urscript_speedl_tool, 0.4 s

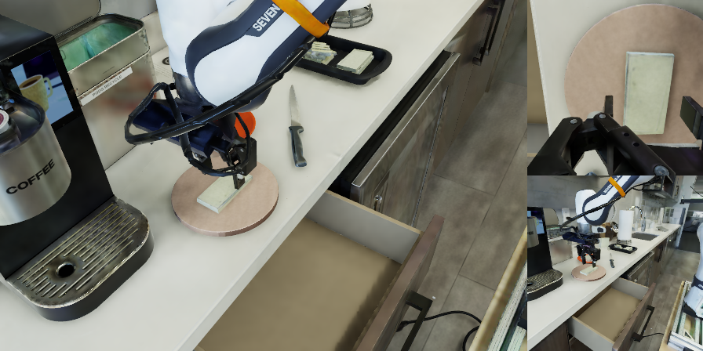R -93 536 576, 3 100 0, -82 2 57, 66. Camera 790, -3 68 73, 100 5 0

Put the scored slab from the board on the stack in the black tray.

speedl(in_tool([0.000, 0.000, 0.031, -0.01, -0.01, 0.02]), a=5)
rq_move(64)
